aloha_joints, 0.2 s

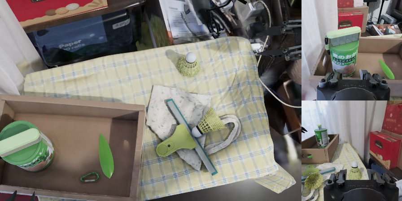R joints 2 29 -56 55 70 20 -74, 538 -290 157, 23 91 -35, 97 -26 -4, 49. L joints 121 -66 -70 -135 -32 28 25, 303 328 143, 78 -22 -58, -27 -96 1, 40. Camera 172 68 1098, 29 -6 -96, -22 -98 0
[2.107, -1.152, -1.221, -2.363, -0.555, 0.486, 0.440, 0.39, 0.030, 0.510, -0.972, 0.953, 1.227, 0.353, -1.284, 0.47]

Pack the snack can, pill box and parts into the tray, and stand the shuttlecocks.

[2.106, -1.152, -1.219, -2.362, -0.554, 0.486, 0.438, 0.38, 0.038, 0.499, -0.971, 0.947, 1.225, 0.352, -1.296, 0.48]
